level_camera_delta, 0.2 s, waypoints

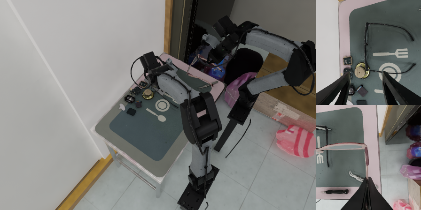R 247 840 756, -38 91 17, 61 11 79, 2. L 9 850 629, 6 85 52, 76 29 -58, 56. Camera 970, 0 86 52, 100 0 0

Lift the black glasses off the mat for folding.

R506503500501509499498 L500512508486488501495
